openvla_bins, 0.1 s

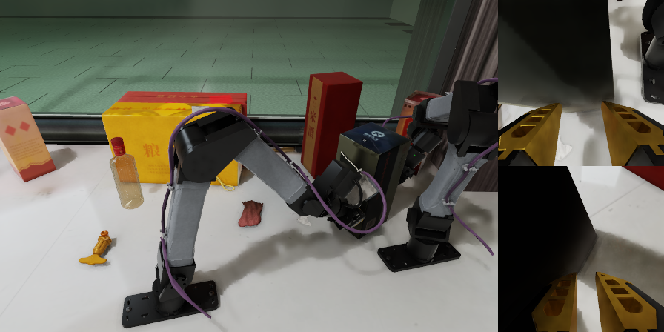R 395 52 902, -52 74 43, 43 -21 88, 20. L 265 105 812, 60 12 79, 47 75 -47, 51. Camera 619, 0 -84 -54

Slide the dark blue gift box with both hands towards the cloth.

122 131 124 129 123 124 56 122 132 121 128 124 125 137
